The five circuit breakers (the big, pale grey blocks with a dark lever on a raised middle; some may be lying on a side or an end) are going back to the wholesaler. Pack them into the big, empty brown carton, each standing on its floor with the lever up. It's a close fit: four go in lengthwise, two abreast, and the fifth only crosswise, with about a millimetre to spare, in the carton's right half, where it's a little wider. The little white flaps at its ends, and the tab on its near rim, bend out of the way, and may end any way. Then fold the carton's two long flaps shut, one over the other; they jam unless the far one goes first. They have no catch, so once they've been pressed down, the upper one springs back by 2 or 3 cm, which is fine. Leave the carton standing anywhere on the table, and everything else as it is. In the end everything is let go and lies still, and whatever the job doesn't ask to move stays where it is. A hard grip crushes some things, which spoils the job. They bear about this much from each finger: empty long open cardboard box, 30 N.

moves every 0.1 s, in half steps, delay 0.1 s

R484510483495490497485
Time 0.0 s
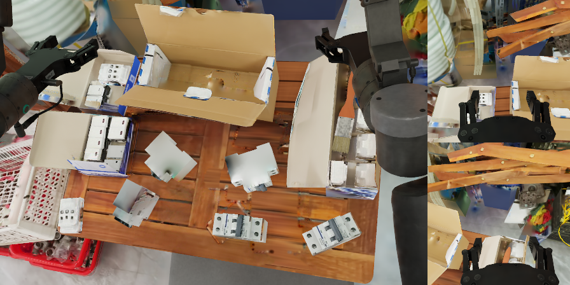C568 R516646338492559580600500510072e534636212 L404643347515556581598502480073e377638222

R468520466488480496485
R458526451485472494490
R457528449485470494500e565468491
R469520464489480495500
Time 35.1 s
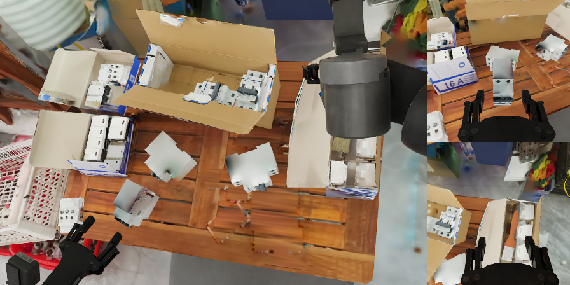C568 R511658329500584554600500500061e575579249 L403685274545534583588500452058e367601169

R521492499503498499500
R517494498503498499500
R516494499504498500500
R515496497
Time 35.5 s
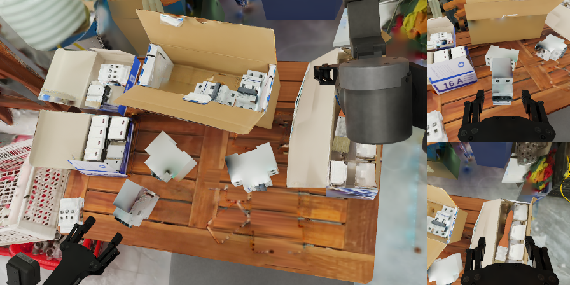C568 R514657328499583556600500501061e577578245 L403685274545535583588500452058e367601169

R517496498503498499500
R512498499
R505500498
hold
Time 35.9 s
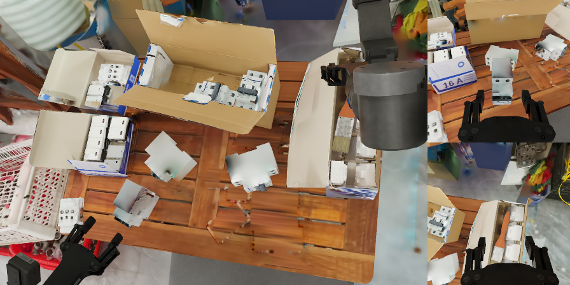C568 R516656328498582557600500503061e578577242 L403685274545535582588500452058e367601169

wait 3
L505524507509498496500
L508544511515496492500
L505540512510496494500
L507528517506498496500
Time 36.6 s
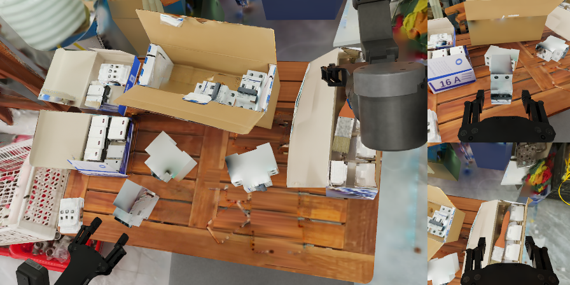C568 R517656328498582557600500503061e578577242 L404690275545528585589500453058e370607171

L509524522
L510522523504498497500
L508516520
L508514515
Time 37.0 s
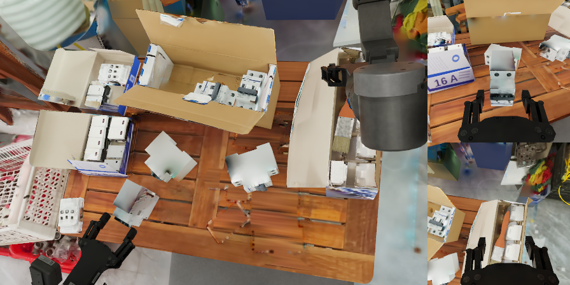C568 R517656328498582557600500503061e578577242 L405695278544525586589500454058e372613175

L503506511503500499500
L503504511
L504506513
L505504516
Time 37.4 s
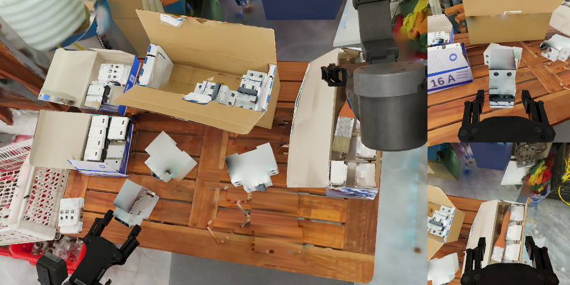C568 R517656328498582557600500503061e578577242 L406697280544524586589500454058e373616177

L505506516
L504504513
L503502508
L500500504
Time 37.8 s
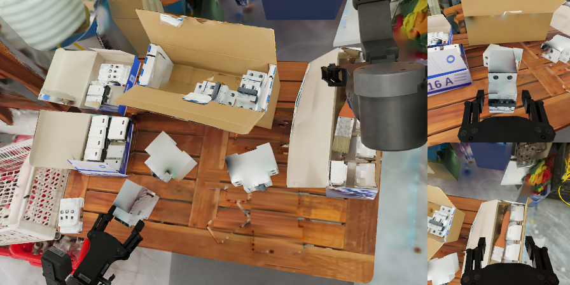C568 R517656328498582557600500503061e578577242 L408698282545524586589500454058e374617178

hold
L498500504
L498500504
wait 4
L499500502500500500465
L500500500500500500465
L500500500500500500478
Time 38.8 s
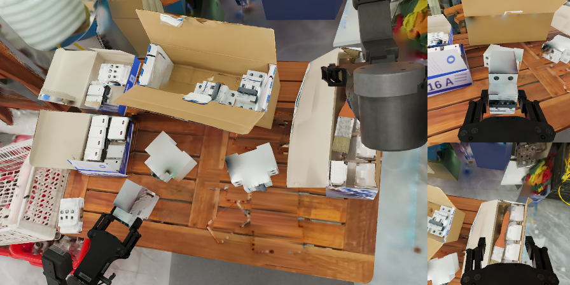C568 R517656328498582557600500503061e578577242 L408698282544524586589500454042e374617178

L498500499500500500487
L498500499500500500487
L500500500500500500487
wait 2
L498486499490500506490
L498472499481500511490
L499464497475502514490
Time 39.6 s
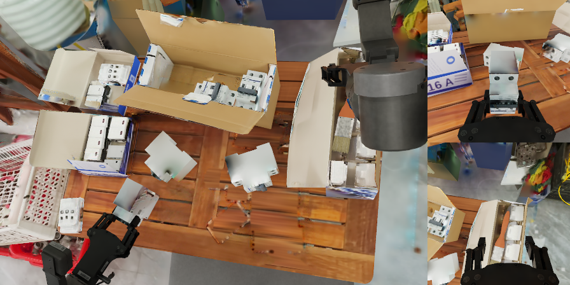C568 R517656328498582557600500503061e578577242 L408697282543530585589500455037e373615176

L502464501471502517490
L502464505470502518490
L502468505471502517490
L502472505471502517490
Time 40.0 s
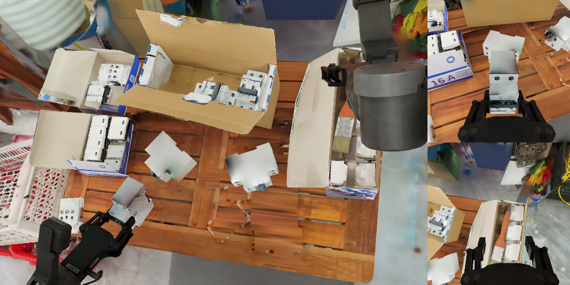C568 R517656328498582557600500503061e578577242 L407693281539554575589500454037e369606171

L502476505469502518490
L503474508471502517490
L503474513473502518490
L503480513471502517490
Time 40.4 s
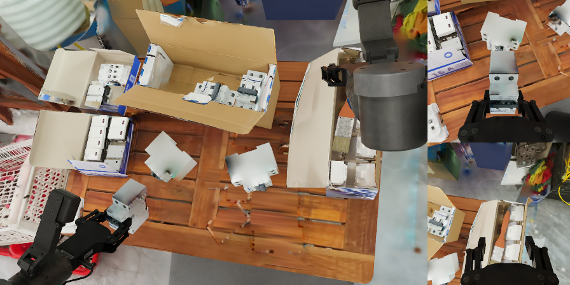C568 R517656328498582557600500503061e578577242 L407691280531576557589499454037e366606172

L507482513471502517490
L506484514471502517490
L507484517474502516490
L503490515477504513490
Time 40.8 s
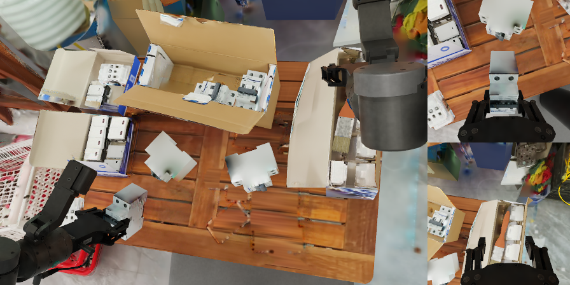C568 R517656328498582557600500503061e578577242 L406690279519591536589499454037e363615182

L508490515486502509490
L502496510479502514490e360478671
L495504502468502524490e374480705
L481512497455504531490e402486731
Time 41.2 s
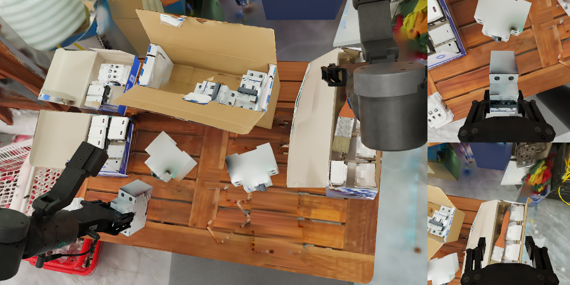C568 R517656328498582557600500503061e578577242 L410689282518594528589497454037e355619198

L471518490446506540490e431490739
L457522487438506547490e432448786
L450520488437508549490e442420801
L431518489437508553490e461396795
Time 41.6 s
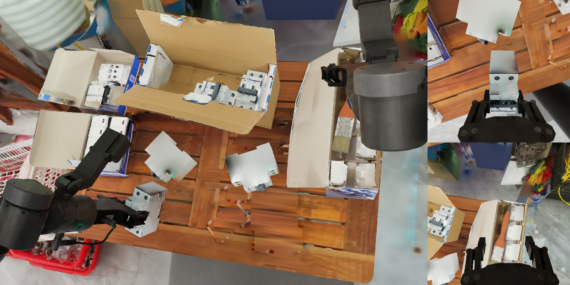C568 R517656328498582557600500503061e578577242 L417691281516598512588491453037e347619221

L408520495450504553490e475400732
L400518507469500547490e485412661
L420514520485498533490e494438591
L467504521501500512490
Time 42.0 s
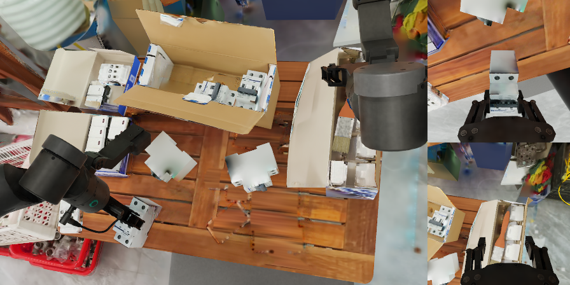C568 R517656328498582557600500503061e578577242 L408695279495599487588498452037e343609253

hold
hold
hold
hold
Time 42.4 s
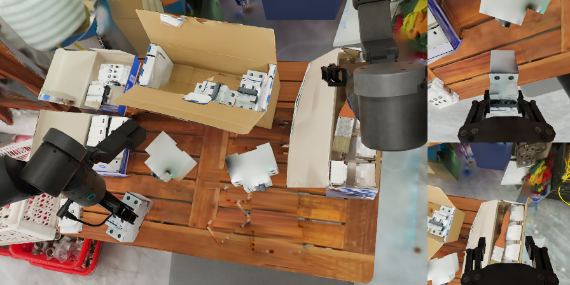C568 R517656328498582557600500503061e578577242 L406695281493599487588500452037e343607256

L503498499500500500521
L503496499500500500521
L500486500500500500516
L500478500e492466525
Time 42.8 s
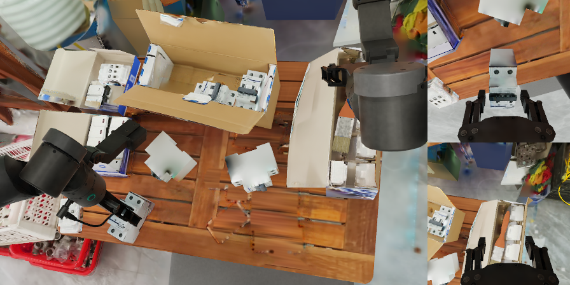C568 R517656328498582557600500503061e578577242 L407695280493599487588500452056e342606256

L498456504501506498500e487452529
L496436507503514499500
L499456506506526496500
L501486503507536495500
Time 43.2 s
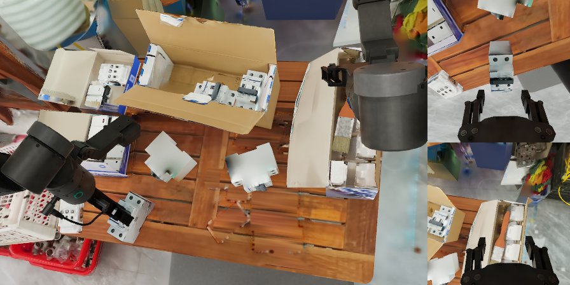C568 R517656328498582557600500503061e578577242 L406687280493599487586499448057e340599260

L499496497505536494500e491476504
L501496498505536494500e490472506
L497494501506538496500
L499496497505538496500
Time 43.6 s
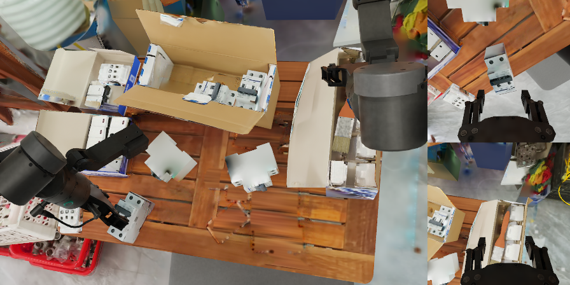C568 R517656328498582557600500503061e578577242 L407684281495600495566500425057e338594260

L500498496504536493500
L496496498504536493500
L496494498503536495500
L496494498501536494500
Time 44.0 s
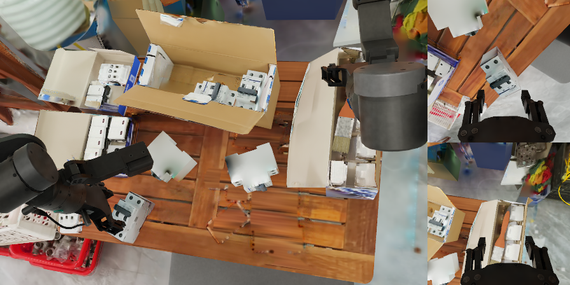C568 R517656328498582557600500503061e578577242 L407684281500600499543499410057e336588261

L498496499500536491500
L496496498499536493500
L496496498501536494500e501450516
L499496502502536492500e502452514
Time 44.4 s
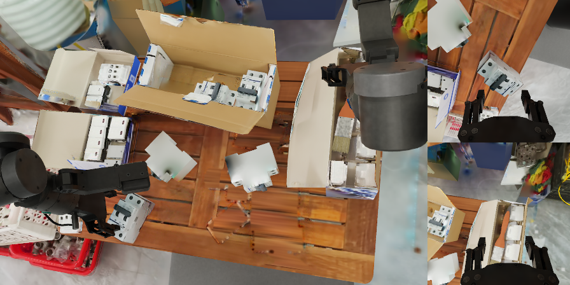C568 R517656328498582557600500503061e578577242 L407683280506600499517498402057e335580263

L496494503499538493500
L496496503499536493500
L495498506502534492500
L496498503499536493500
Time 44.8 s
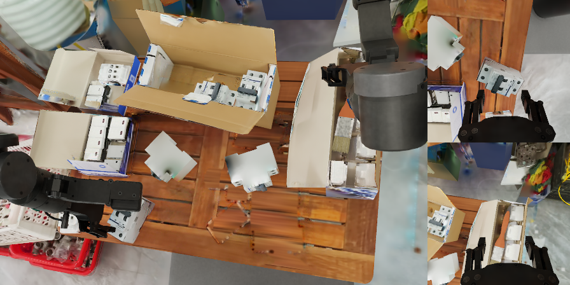C568 R517656328498582557600500503061e578577242 L408683280512599496489498401057e335573264

L496496503499536493500
L497496505502536492500e491500486
L495498504502534492500e489508481
L497500501500532491500
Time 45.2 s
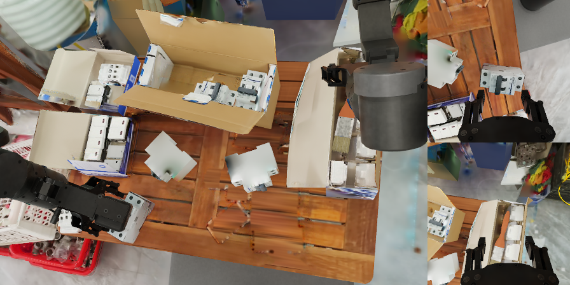C568 R517656328498582557600500503061e578577242 L408682280517598492462499408057e334570263

L498500504500518496500
L495500504
hold
hold
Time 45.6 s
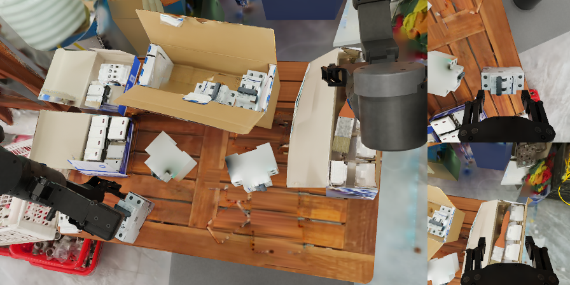C568 R517656328498582557600500503061e578577242 L408681280519598490452501412057e334570262

hold
L498524499500500500509
L499542497500500500509
L497538492497500501506
L498530495e504526502
L501528498e503528499
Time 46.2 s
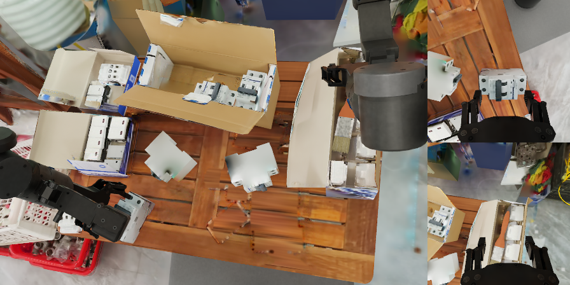C568 R517656328498582557600500503061e578577242 L407688279519598490452500412066e335573264

L502526496
L501522498
L502518501
L502516501
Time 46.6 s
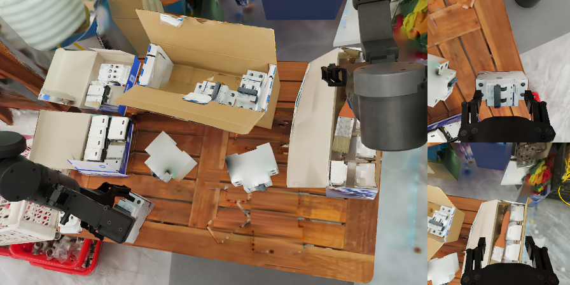C568 R517656328498582557600500503061e578577242 L407692279519598490452500412066e336576265

L502516501
L501516498
L501512498
L501506498
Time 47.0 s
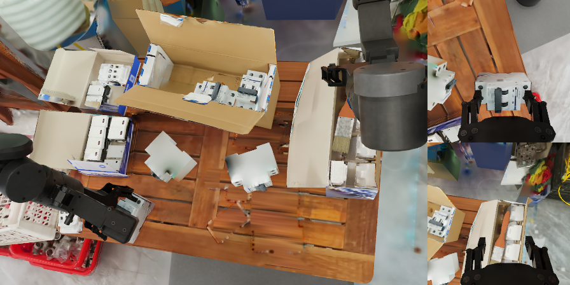C568 R517656328498582557600500503061e578577242 L407695279519598490452500412066e337578266

hold
hold
hold
L502502501500500500472
L500502500500500500472
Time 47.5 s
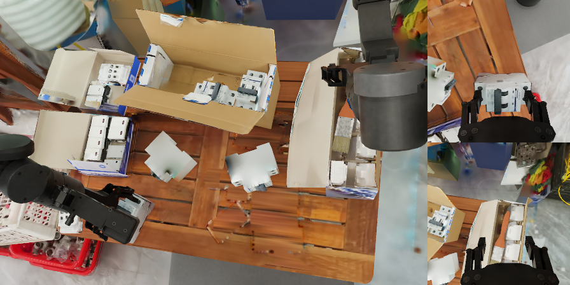C568 R517656328498582557600500503061e578577242 L407695279519598490452500412066e337578266

L500500500500500500482
L500500500500500500487
L500500500500500500487
L500500500500500500487
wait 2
L503466504500496500490
L507430508501492498490
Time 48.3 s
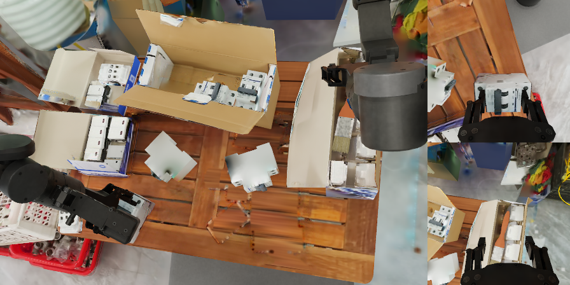C568 R517656328498582557600500503061e578577242 L407695279519598489452500412052e337578266

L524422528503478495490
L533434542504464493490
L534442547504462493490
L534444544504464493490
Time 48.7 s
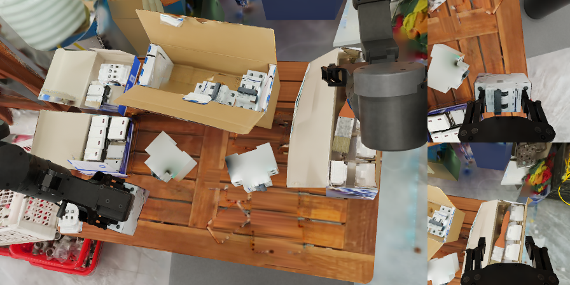C568 R517656328498582557600500503061e578577242 L411682283523597493470500405052e334574262

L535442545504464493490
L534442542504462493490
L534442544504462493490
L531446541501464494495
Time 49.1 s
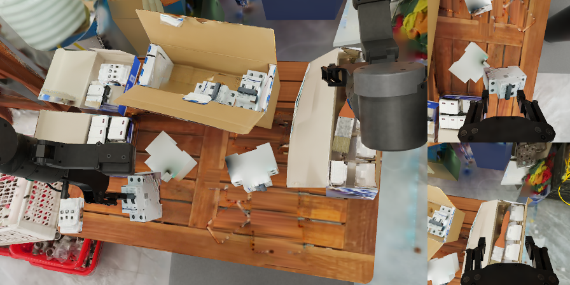C568 R517656328498582557600500503061e578577242 L418671292528596502498502400041e333574260

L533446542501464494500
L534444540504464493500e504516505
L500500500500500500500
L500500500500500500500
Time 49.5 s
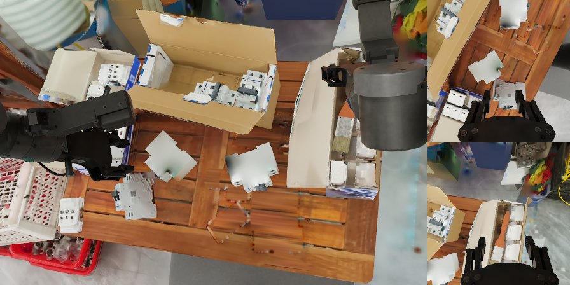C568 R517656328498582557600500503061e578577242 L423662299531595509521503402038e333575261

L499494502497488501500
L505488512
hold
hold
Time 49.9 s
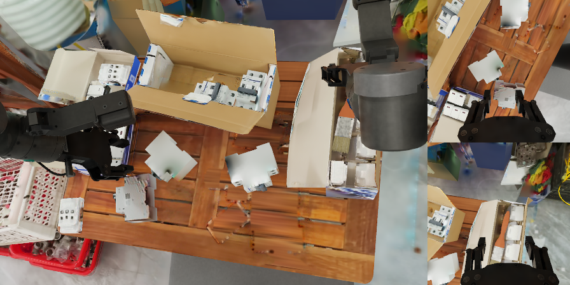C568 R517656328498582557600500503061e578577242 L423662299531595510524502403038e333576260

hold
hold
L474508489502502492524
L448516478503504486524
L455516479497500492515
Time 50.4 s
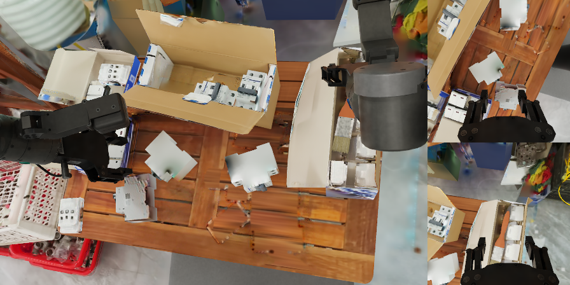C568 R517656328498582557600500503061e578577242 L421662299535593511522503402053e331575256

L458518481498502490500
L447522480504504484500
L430530475500500487500
L439538475498502486500
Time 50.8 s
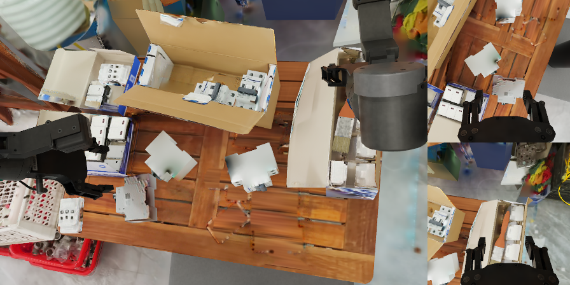C568 R517656328498582557600500503061e578577242 L413665295543590511519503402062e326572243

L443548480500502482500
L444550478501502485500
L452560480500502487500
L464566483499504484500
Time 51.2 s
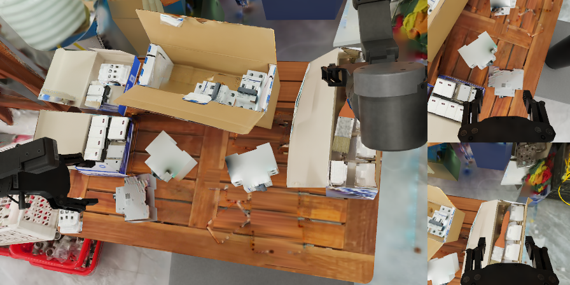C568 R517656328498582557600500503061e578577242 L402674291556582511517502401062e325570234

L469566486498504486500
L479544489498502495500
L484534492500500496500
L489532495502502492500
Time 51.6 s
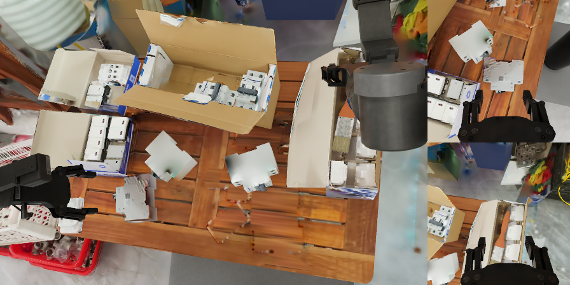C568 R517656328498582557600500503061e578577242 L397684289563577510515501401062e325573238

L484536492498502495500
L488528492498502495500
L491522495
L491520495499500497500
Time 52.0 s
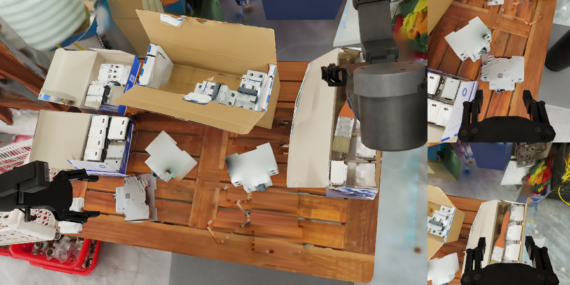C568 R517656328498582557600500503061e578577242 L395689289567574509513500401062e326575242

L493516496500500496500
L494518495
L494518495499502497500
L496514495
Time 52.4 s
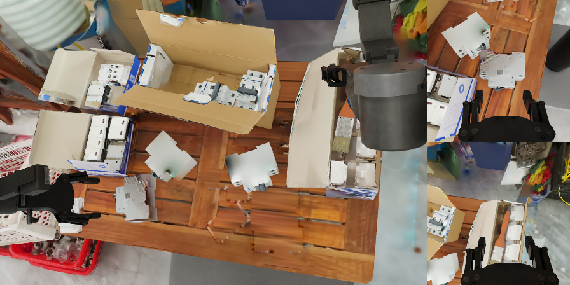C568 R517656328498582557600500503061e578577242 L394692288569572509513500401062e327577244

L495510497
L497504496
hold
hold
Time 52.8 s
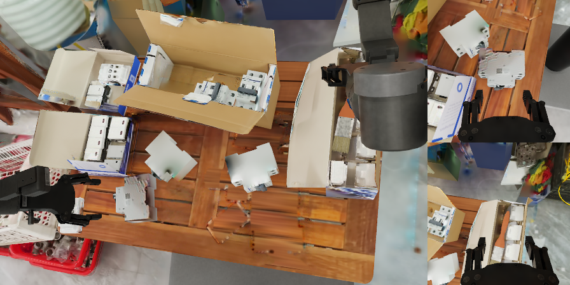C568 R517656328498582557600500503061e578577242 L394693288569572508512500401062e328579246

L503526499502500492500
L506546501502500483500
L501544494498502490500
L505536494499502497500
L515528501502500496500
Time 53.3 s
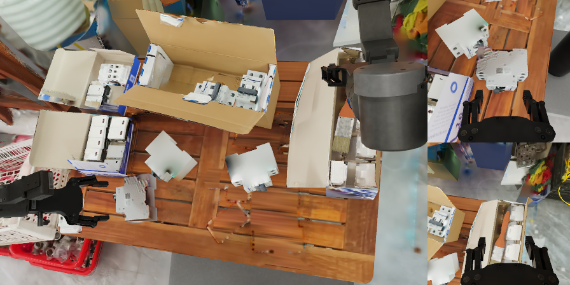C568 R517656328498582557600500503061e578577242 L395699288574566509512500401062e330584251

L519526498
L513522497499500497500
L510516498
L503512499
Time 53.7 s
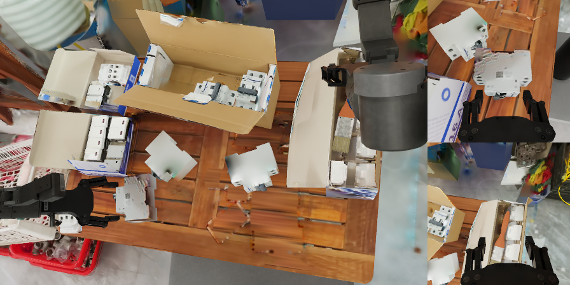C568 R517656328498582557600500503061e578577242 L398704288576564509512500401062e333588254

L507506499
L511506501
L513508500
L513508500
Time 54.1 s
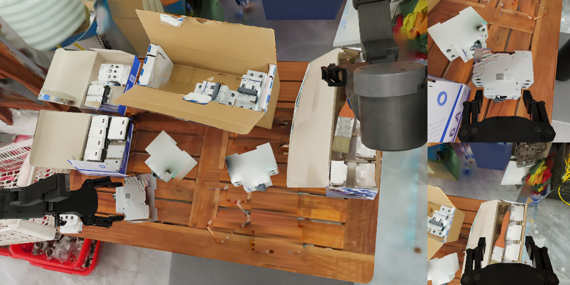C568 R517656328498582557600500503061e578577242 L400706289576564509512500401062e334590255

L507506499
L502502501
hold
hold
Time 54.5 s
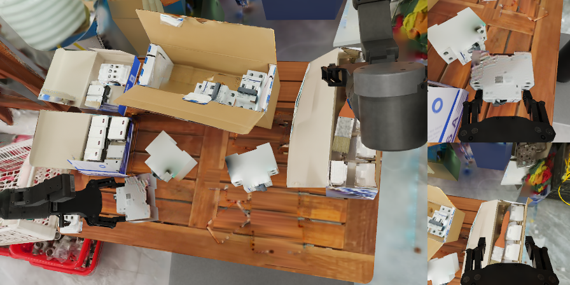C568 R517656328498582557600500503061e578577242 L402707288576564509512500401062e334591256

hold
L500500500500500500476
L500500500500500500476
L500500500500500500485
L500500500500500500487
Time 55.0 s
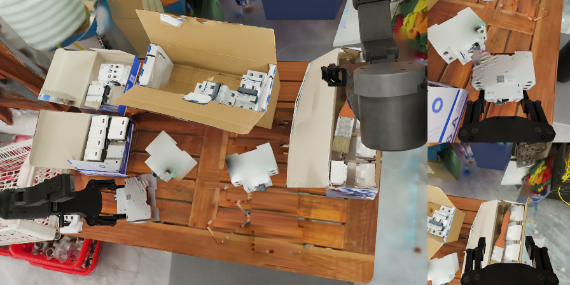C568 R517656328498582557600500503061e578577242 L401707288576564509512500401052e334590256

L500500500500500500487
L500500500500500500487
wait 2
L498484495498498508490
L497470489497498519490
L499464493497496528490
L508462502498494530490
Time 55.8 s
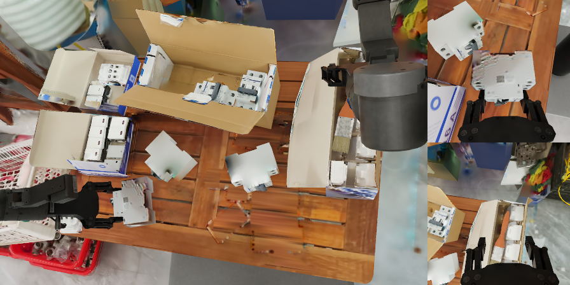C568 R517656328498582557600500503061e578577242 L400705287568573508513499401052e331586253

L513462502497494532490
L512466504497494532490
L513468505497494532490
L513470505496494534490
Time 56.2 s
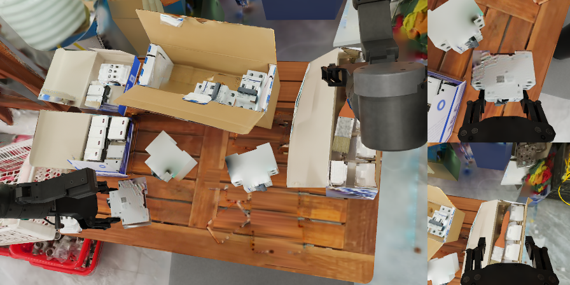C568 R517656328498582557600500503061e578577242 L399700286546588508519499402052e329579249

L514472503494496533490
L516474504495496531490
L516476504494496533490
L514480503492496532490
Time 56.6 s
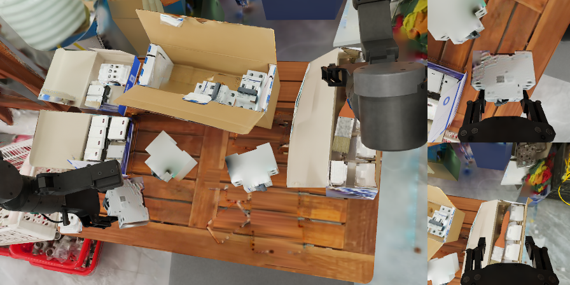C568 R517656328498582557600500503061e578577242 L399697285524597505523499403052e330579253

L514482503492498532490e535534554
L512484504492496534490
L516488499492496532490
L513492502492496532490
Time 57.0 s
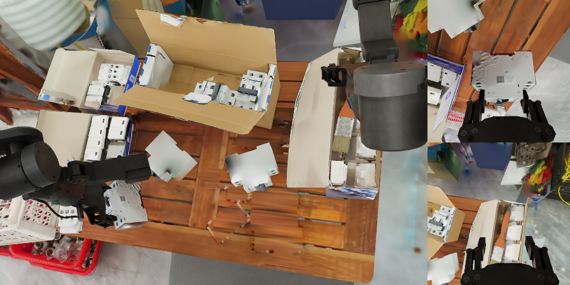C568 R517656328498582557600500503061e578577242 L400693284495600497529499404052e339585267

L504496506491496536490
L495498513491496540490e620454613
L494498515491498543490e630462598
L495500518493498539490
